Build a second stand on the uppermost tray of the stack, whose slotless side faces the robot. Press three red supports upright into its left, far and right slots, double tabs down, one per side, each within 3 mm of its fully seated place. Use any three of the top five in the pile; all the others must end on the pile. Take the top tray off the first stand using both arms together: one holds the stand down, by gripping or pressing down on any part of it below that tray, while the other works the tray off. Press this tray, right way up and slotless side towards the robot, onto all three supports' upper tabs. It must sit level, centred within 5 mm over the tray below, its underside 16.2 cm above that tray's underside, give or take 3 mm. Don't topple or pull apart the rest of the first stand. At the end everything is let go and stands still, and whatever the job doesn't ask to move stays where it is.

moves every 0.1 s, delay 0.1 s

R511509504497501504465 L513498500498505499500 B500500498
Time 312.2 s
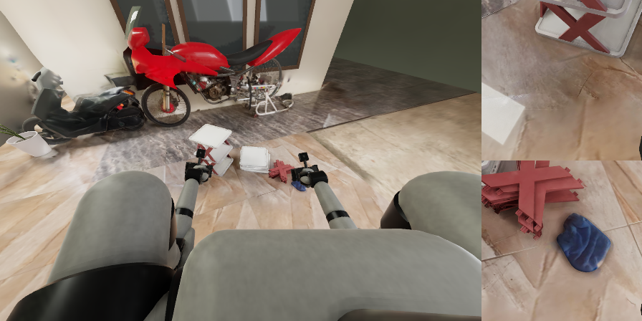C545 R588657387514567573597476503089e579601272 L443652387482564574597523503089e458601270

R521517509495502508465 L528494501497510497500
R529518513494502510478 L535490502497512496500
R515504513498501506500 L522491503499507497500
R512504514498500506500 L522491503499507497500
R516513513497500509500 L530491502498510496500
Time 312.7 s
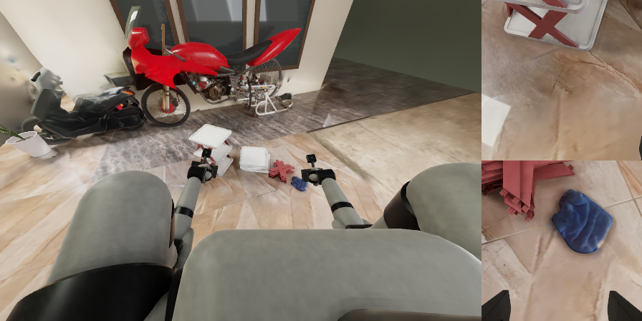C545 R598666389508575565599487502053e580594282 L453652386494569572598520490089e456601270

R526518512495501511500 L537488503498513495500
R516504512498500506500 L522490504499508497500
R511501514499498506500 L521490504499507497500
R512508510500497507500 L529491502497510496500
R511510508498499506500 L524493503499508497500
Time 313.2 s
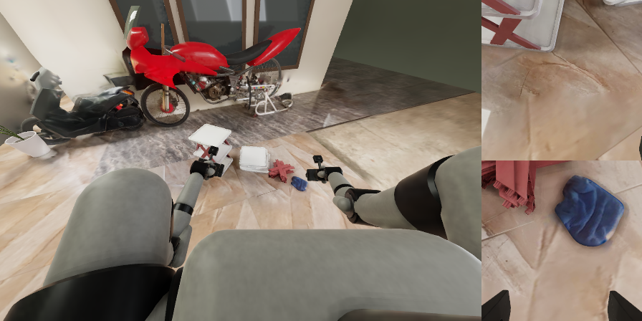C545 R607666387500580560600502498053e575578292 L463642384511573567595512471089e448595270

R512513504499499505500e498521508 L522496503499508498500
R507516503498499505500e499522507 L516501501499506498500
R500513507497498503500 L511500502501504498500
R495507508498497502500 L505500503
R508509503501497503500 L515500501499505498500
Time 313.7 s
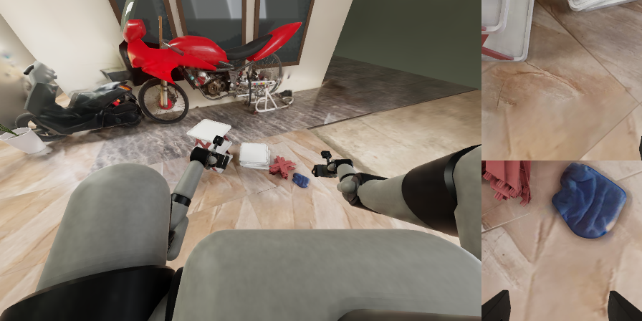C545 R612665389494582557600507499053e578577297 L469636385516573566593511465089e446598273

R510511501499497504500 L515497501499505498500
R518515496500497503500 L525492504500508497500
R512512501500498503500 L518499501499506497500
R509508505498498502500 L511500500500504498500
R512510502500498503500 L517498501499506498500
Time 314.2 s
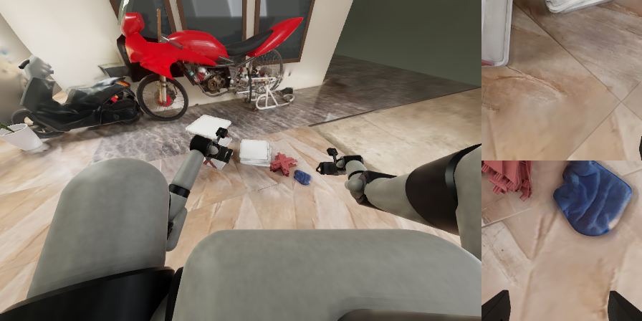C545 R617658391488582555599513502053e581572300 L476622388523575562591507458089e445592281

R510510503500497503500 L516498502499506498500
R509511502498498503500 L511497503501504499500
R502507504 L505501500
R509510499501495502500 L517501499499506498500
R510511497500495502500 L516498500499506498500
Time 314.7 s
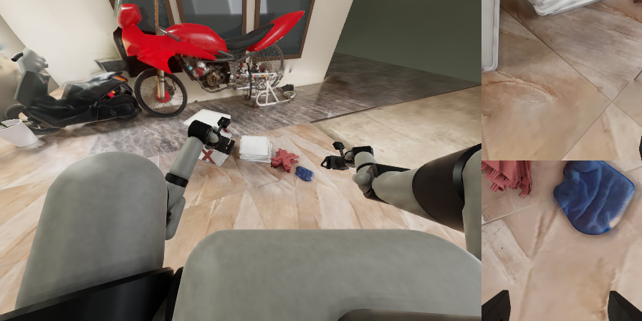C546 R623651389480581555598519507053e587570297 L483613384528576559588504453089e447590282

R518517490500494502500 L524493502499508497500
R511515495498495503500 L519498500499506497500
R514517492500494502500 L524498500499508497500
R509512497500495502500 L518501499499506498500e496510515
R507508501499497502500 L513499500500504498500e496511513
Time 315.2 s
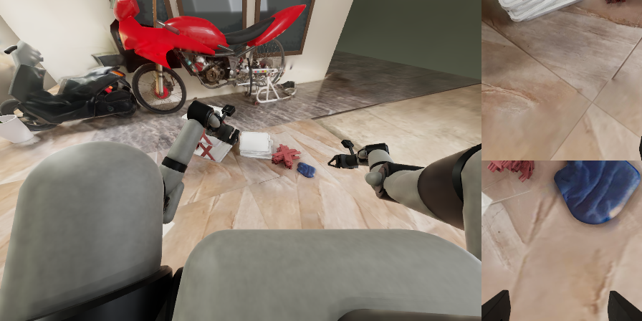C547 R627649382473581552596523514053e589571294 L489601382537576554583499444089e443584287

R509512495499492503500 L517500501499506498500
R514518486501486503500 L530500500496511497500
R519522480500488502500 L533497499496512497500
R516524476499488501500 L536494499497512496500
R511520476501485500500 L539495498497513495500
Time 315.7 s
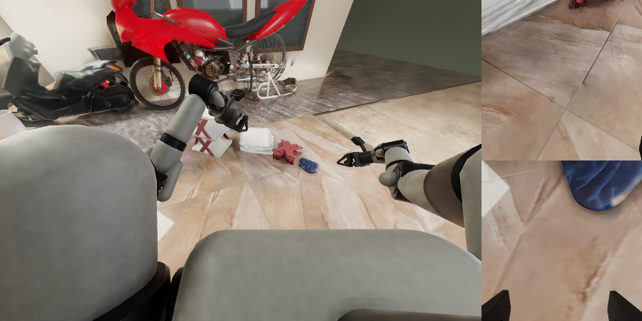C545 R629639383461579548592527529053e591565297 L496584390547577544574494433089e440568303

R509516477501487499500 L537496498497513496500e503480512
R506515475500487498500 L536492498497513496500e503471511
R504512475501485498500 L535488500497512496500
R504510476501487498500e509512484 L529489500497510497500
R503512473500487498500e510518477 L534490498497512496500
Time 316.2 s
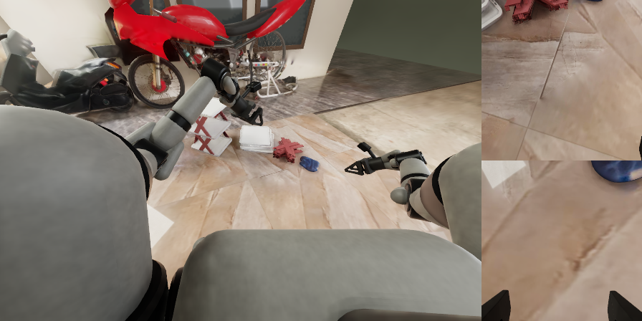C546 R638640369454579540583523551053e601570286 L517578386559576528559484421089e449553305

R499508473501485497500 L540489498497514496500
R500508475501487497500 L534488500498512497500
R500511471500488497500e510510475 L535489499498512496500
R499510470500486496500 L537490498497513496500
R500508474500486495500e509504478 L534492498497511497500
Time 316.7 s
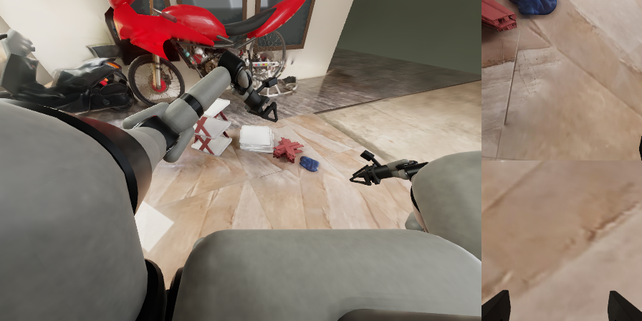C546 R637642357450581531570516570053e606577273 L533575386568572510540474412089e456544309

R498508470500485495500 L522492498499507498500
R497506465501483494500 L510495498
R495508461500481493500 L503500499
R495510460499482493500e514495467 L501502499
R489508464497481493500e515489468 L500502499
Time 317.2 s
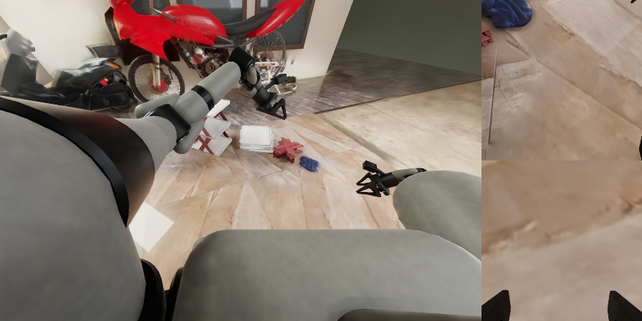C546 R635644342451585520548508587053e611579258 L539572385570571505534472410089e462540311

R489506466496482490500 L501501499
R485505466497482491500 L502501499
R484506463497482492500 L502501499
R484509459497483493500e508488468 L501501499
R485509460497485494500e506488468
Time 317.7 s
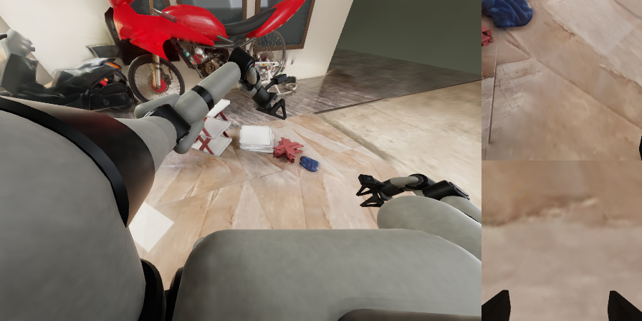C546 R629644326461592504521505598053e615576242 L539573386570571505534472410089e462540311

R489508466498488494500 L501501499
R491507472500493497500 L502501499
R493508474500496499500 L502501498
R495507477500498499500
R495506481500498499500
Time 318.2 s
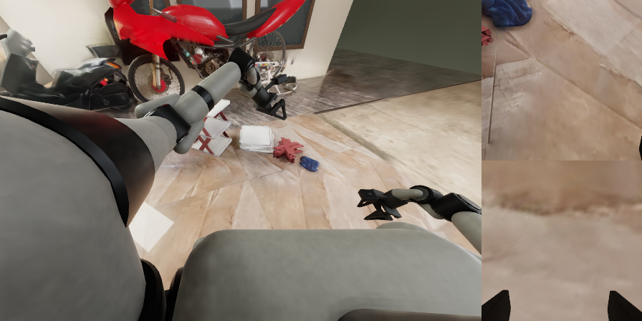C546 R625645314467594501510502599053e614576230 L539573385570571505534472410089e462540311

R496504485501498500500
R497504487
R497504488500498499500
R497503489
R497503490
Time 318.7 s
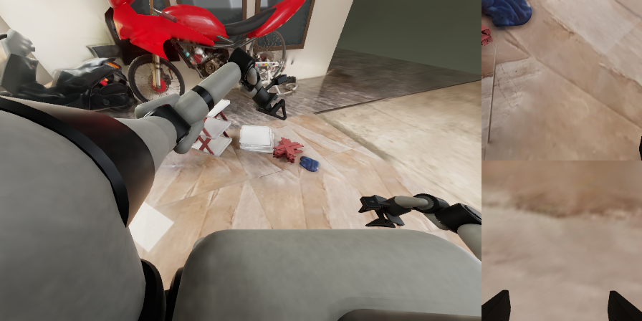C546 R624646309467594503509500600053e611578224 L539573385570571505534472410089e462540311

R498503490500498499500
R499503492e492508495
R499503495e494507498
R500502498
hold
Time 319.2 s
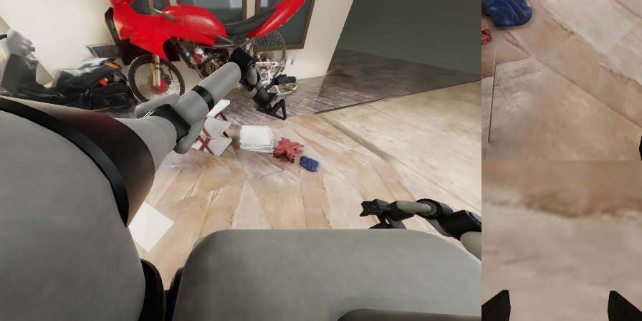C546 R624646306468595503508499600053e610580222 L539573385570571505534472410089e462540311

B505499502
B510497505
B514496507
B518495508
B519495509
B519495509
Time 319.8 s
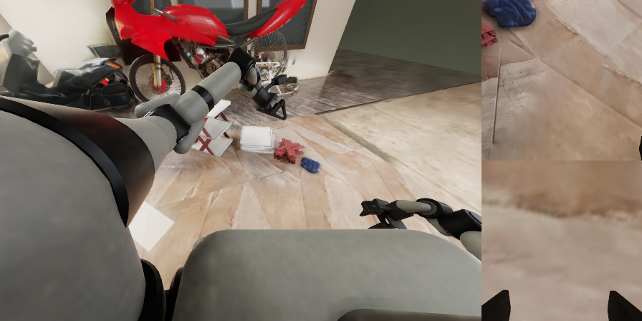C545 R622645308468595503508500600053e608578223 L537571387570571504534472410089e460538313

B519495509
B519495509
B519494509
B519494509
B519494509
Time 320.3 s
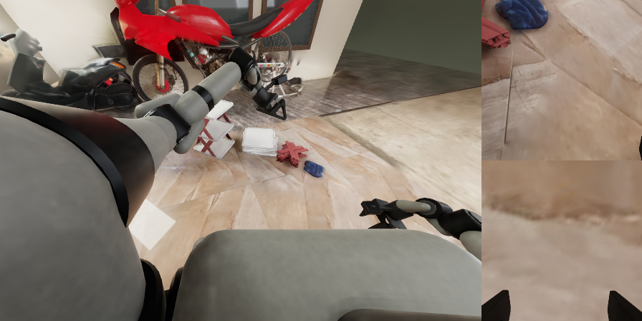C546 R624644307468595502507500600053e610577222 L539571386570571505534472410089e462538311

B519495509
B520495509
B520495509
B520494509
B519494509
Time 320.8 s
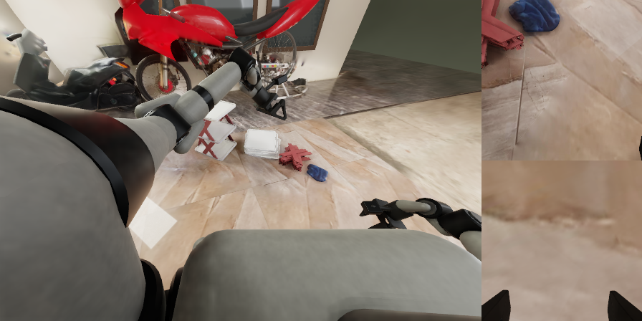C546 R623650310468595502506500600053e610583225 L538576388570571505535472410089e462544313

B519494509
B519495509
B519495509
B519495509
B519495509
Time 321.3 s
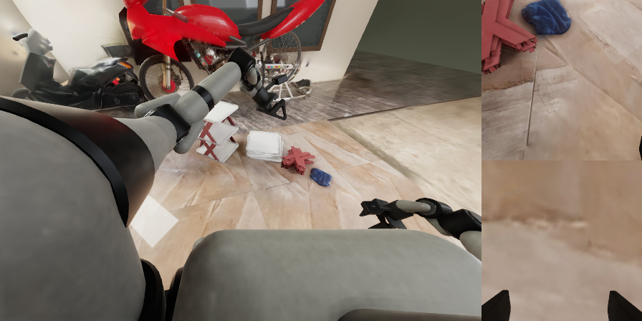C546 R624645307468595502507500600053e610578223 L539572386570571505534472410089e462539312

B519494509
B519494509
B519494509
B519494509
B519495509
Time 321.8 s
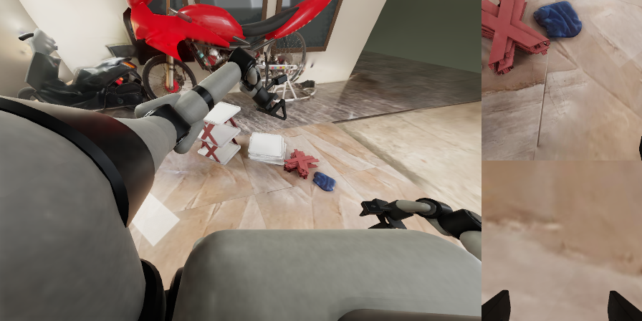C545 R622645310468595502506500600053e609578226 L537572388570571505535472410089e461539313

B519495509
B519495509
B520494509
B520494509
B520494509
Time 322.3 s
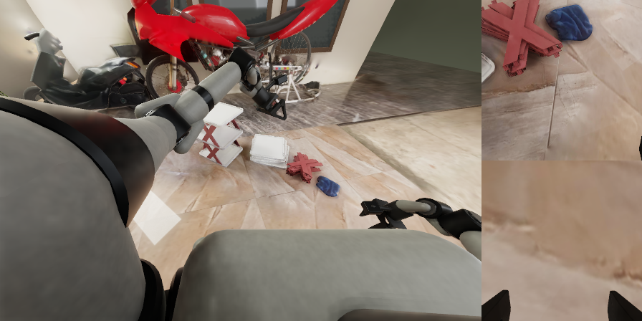C545 R622648306468595503508500600053e607581222 L537574386570571504533472410089e460541312

B519494509
B519495509
B519495509
B519495509
B519494509
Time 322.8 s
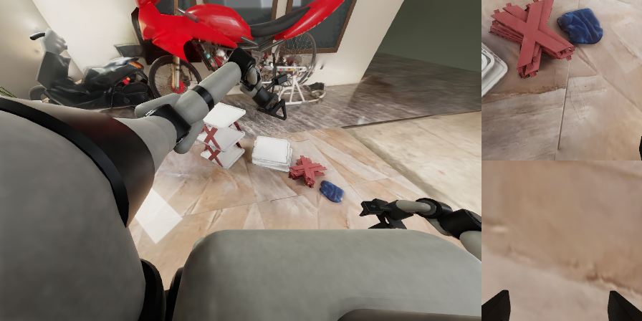C546 R626644307468595502506500600053e613578222 L541571385570571505534472410089e465538310

B519494509
B519494509
B519494509
B519495509
B519495510
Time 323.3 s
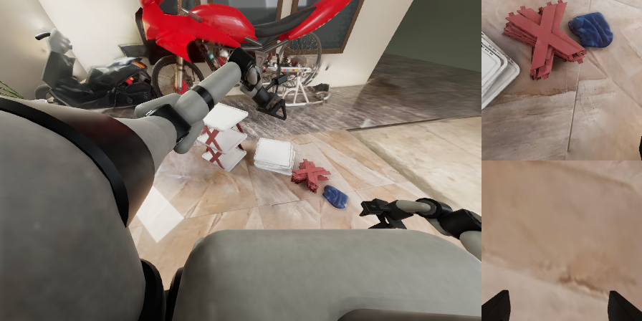C545 R624646309468595502506500600053e611579224 L539573387570571505535472410089e463540312

B519495509
B519494509
B519494509
B519494509
B519494509
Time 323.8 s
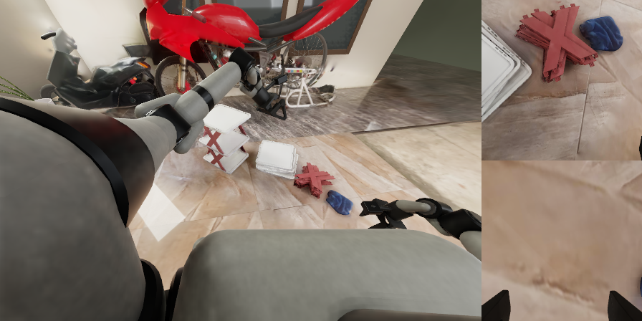C546 R629650307468595502507500600053e615583222 L544576385570571505534472410089e467543311

B519494509
B519494509
B519495509
B519495509
B519495509
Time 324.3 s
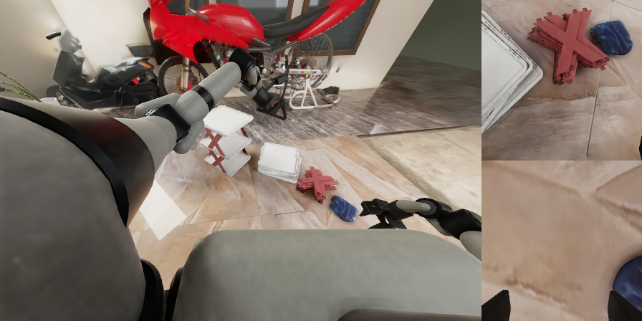C545 R625644304468595503507500600053e610577220 L541570384570571504533472410089e463537310

B519494509
B519494509
B519494509
B519494509
B519495509
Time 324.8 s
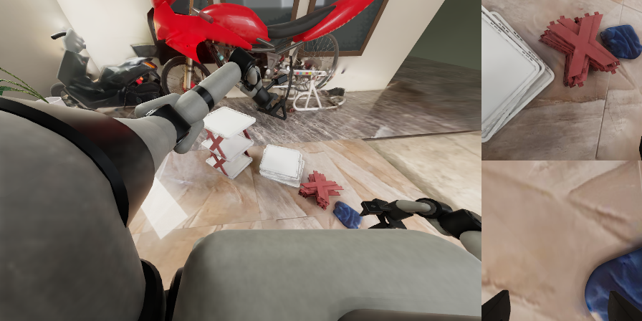C546 R619652304468595502507500600053e605585219 L534578383570571504534472410089e457545308

B519495509
B519495509
B519495509
B519495509
B520495509
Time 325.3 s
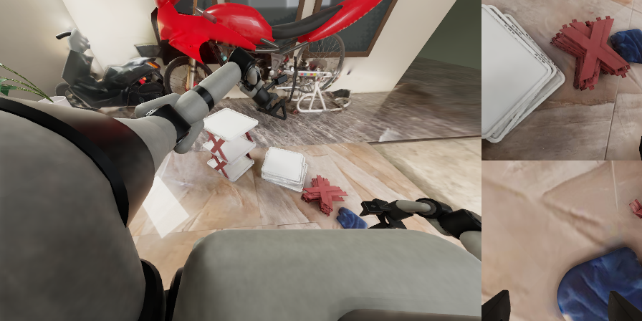C545 R623645305468595502506500600053e609578220 L537572383570571505535472410089e461539308

B520495509
B520495509
B519495509
B519495509
B519495509
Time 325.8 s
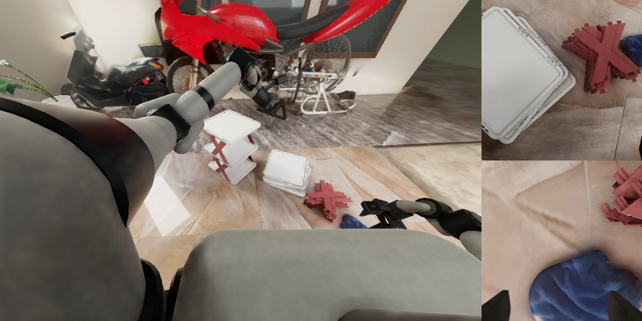C545 R626644305468595503508500600053e611577221 L542570385570571504533472410089e464537311

B519495509
B519496509
B520496509
B520496509
B520496509
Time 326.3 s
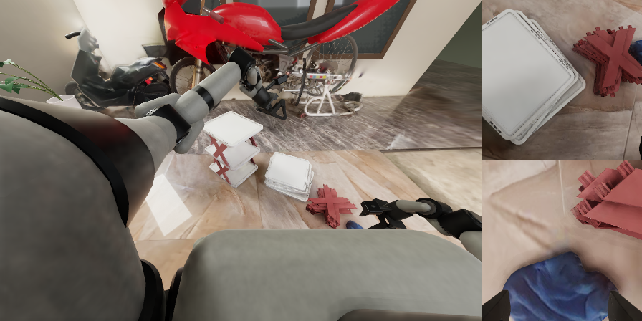C545 R626648307468595502507500600053e613581222 L541574385570571505534472410089e465541311

B520496509
B519496509
B519496509
B519495510
B519495510
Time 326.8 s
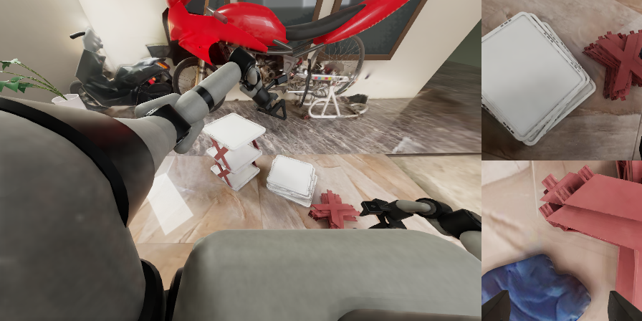C546 R626648307468595502505500600053e613581223 L540574385570571506535472411089e464541309

B519495509
B520496509
B520496509
B520496509
B520496509
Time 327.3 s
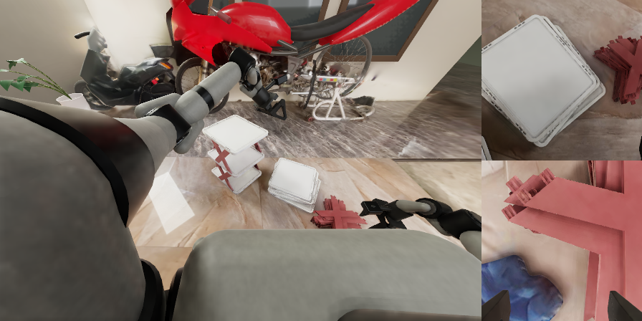C546 R625647305468595502507500600053e611580221 L540574384570571505534472410089e463541309

B519496509
B519496509
B519495509
B519495509
B520495509
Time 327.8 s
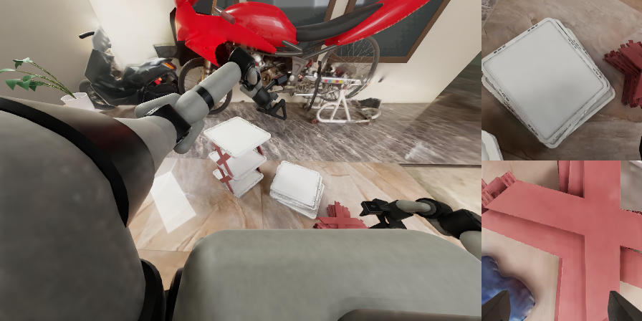C545 R623646307468595502507500600053e609580223 L538573386570571505534472410089e461540312

B520496509
B520496509
B519496509
B519495509
B514497506
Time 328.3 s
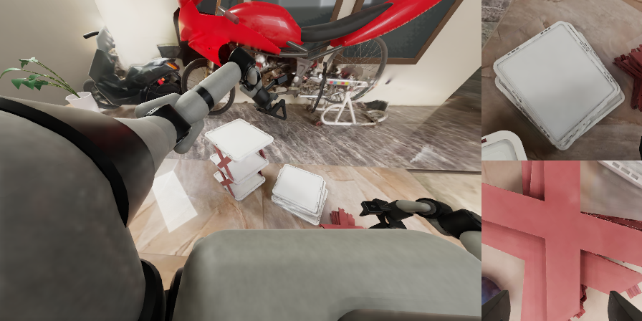C545 R626647307468595502507500600053e612580222 L541573386570571505534472410089e465541311

B510498504
B505499502
hold
hold
hold
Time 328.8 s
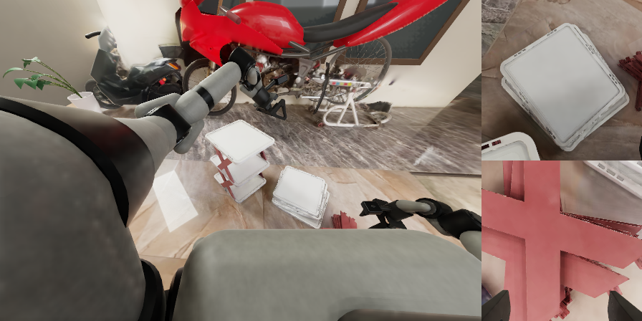C545 R625647303468595503508500600053e610580219 L540573382570571504533472410089e463541309

R505514496500500498500
R511528492500500496500
R510523494
R511521495500501497500
R514526496501500495500e495511505
R511522495500500496500e493513504
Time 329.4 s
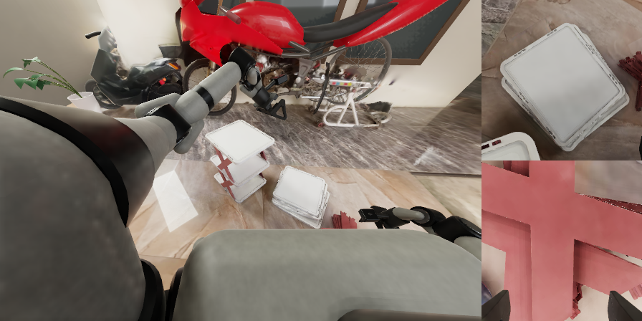C545 R629659299475597500506501600053e610581220 L540573382570571504533472410089e463541309

R504518500
R502518505
R502516504
R502510502
R504502504e496507503
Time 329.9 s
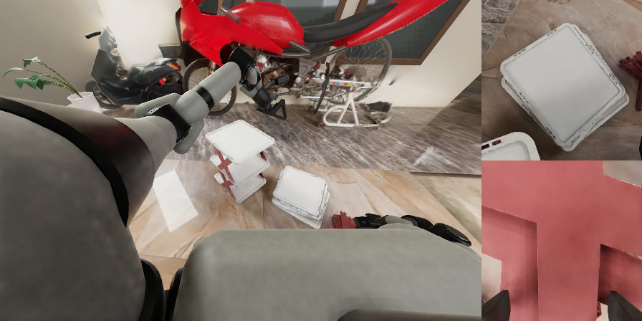C545 R630668298475597501507501600053e608584222 L540573382570571504533472410089e463541309

R503500504e496507502
R501501501500501500460
R502501500500501500460
R502500501500500500461
R502500501500500500472
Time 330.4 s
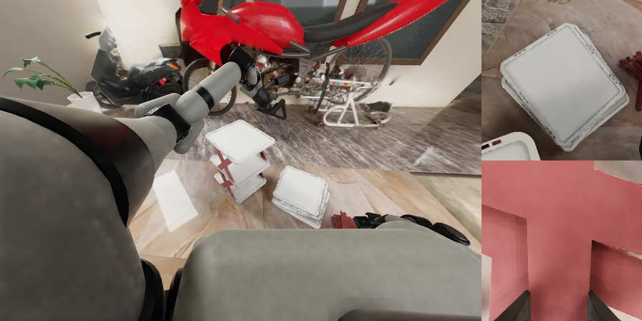C545 R630668299475597502507500600029e608585222 L540573382570571504533472410089e463541309

R502500501500500500472
R502501500500501500472
R502492500
R502482500
R501466504502502500490
R499459504502503500490
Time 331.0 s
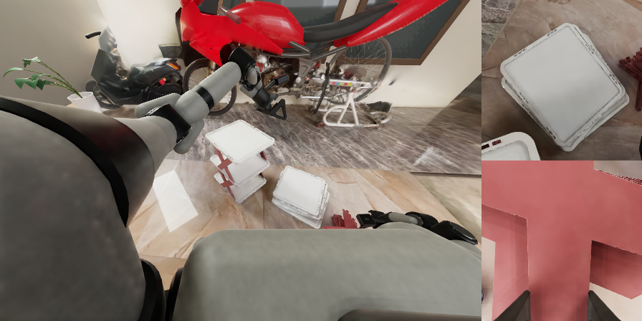C545 R631659300476597503507499600029e607585221 L540573382570571504533472410089e463541309

R501466514504508498490
R501477523507513497490
R501483528509515496490
R506481533511516495490
R505486524508510496490
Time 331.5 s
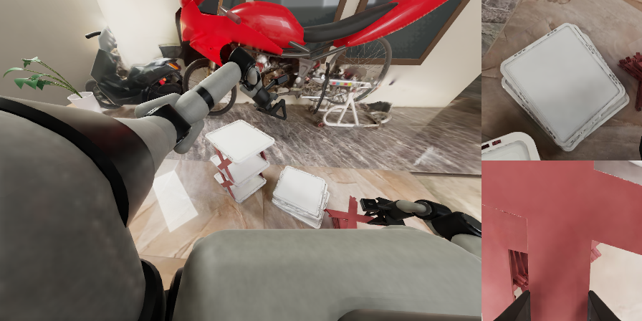C545 R631647310483597517527488596029e604587218 L540573382570571504533472410089e463541309

R503487525507509495490
R504486530507513493490
R501487526507509495490e495510509
R502485527507508494490e496509511
R503486530507511492490
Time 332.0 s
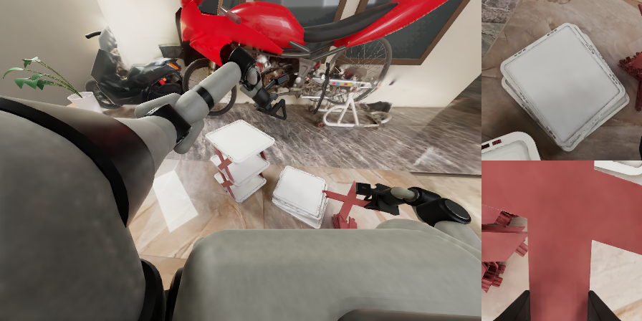C545 R633641321497596527541476588029e603590222 L540573382570571504533472410089e463541309

R500487528506508493490
R501484530506507491490
R503485533506509488490
R498485530506506490490
R501482531506505489490
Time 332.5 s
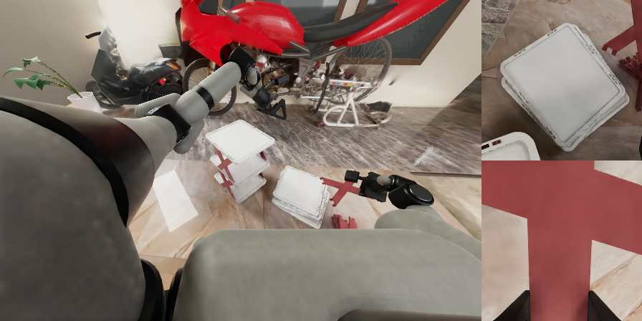C545 R632636335515593534548463580029e605590230 L540573382570571504533472410089e463541309

R503484534505506486490
R498486531504503488490
R501483532505502486490
R502483535505502483490
R498489527503500488490
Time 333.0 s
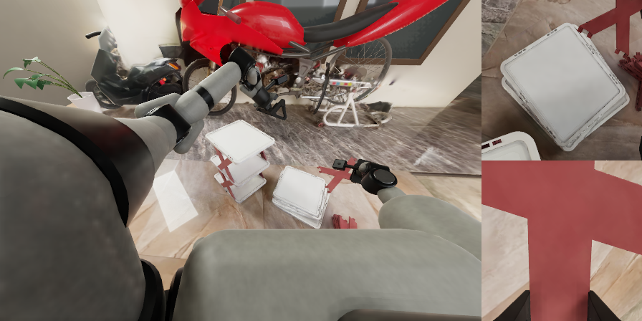C545 R630631350538585537542449575029e609587243 L540573382570571504533472410089e463541309

R502485527505499486490
R502485532505497482490
R492492533503493482490
R494490532504493482490
R493490530505492483490
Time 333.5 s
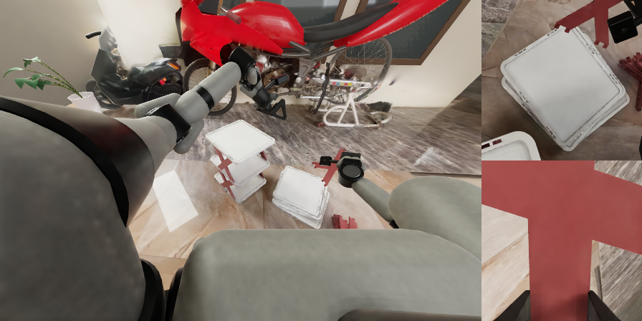C545 R628627363557569544518437575029e608584255 L540573382570571504533472410089e463541309

R491493527505490484490
R491497524504488485490
R491499522503488485490
R491499520504487486490
R489500519504486487490
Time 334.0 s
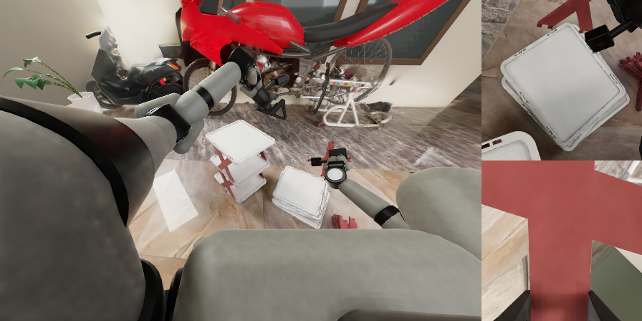C545 R623626375562550561485432572029e605585260 L540573382570571504533472410089e463541309

R490501517504486487490
R489503517504486487490
R489503516505485488490
R488503514505485488490
R489503513504485489490e500498506
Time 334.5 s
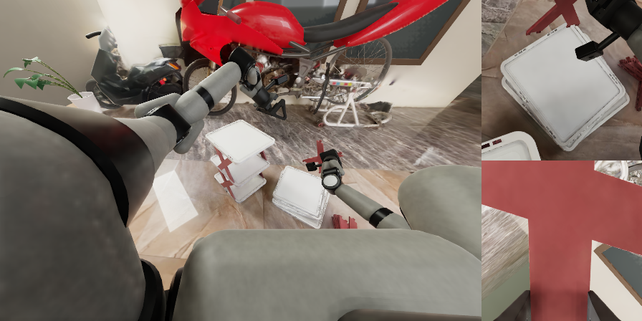C545 R618628382553531579452435559029e603586262 L540573382570571504533472410089e463541309

R488504513504484490490e499498507
R490504512505485490490
R493507510504487491490
R494506507502493496490
R497505504
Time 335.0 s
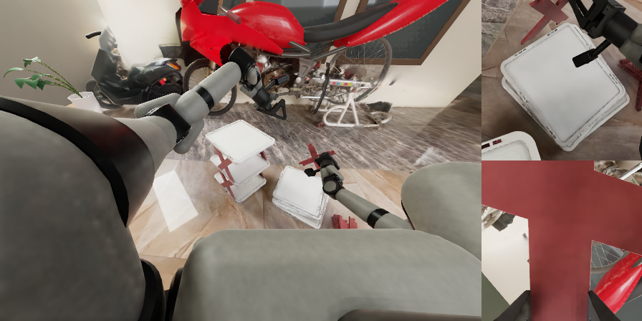C545 R614632386538521590432441543029e602586264 L540573382570571504533472410089e463541309

R498505503
R500507502
R500508501
R499506502
R500505502
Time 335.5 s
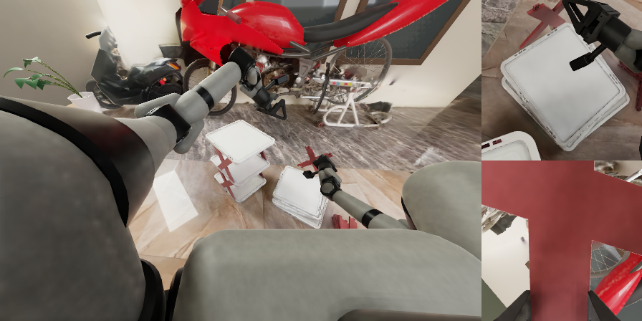C545 R613636386538521590432441543029e599588266 L540573382570571504533472410089e463541309

R501504502
R501502502
R501499502
R501497503
R502496503
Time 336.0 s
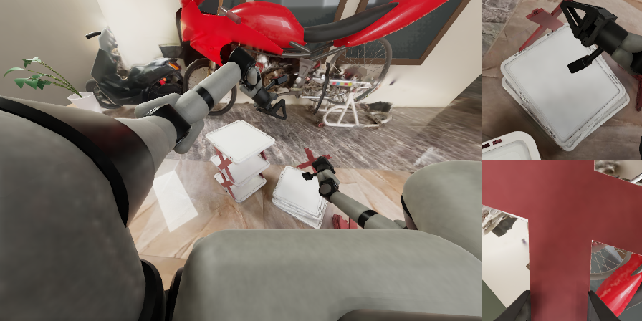C545 R613638386538521590432440542029e597589267 L540573382570571504533472410089e463541309

R501497502
R501497502
R501497502
R501497502
R501497502
R499499503501499499490
R497502504
R496505504
R495506504
R494505505501499500490
R496503503
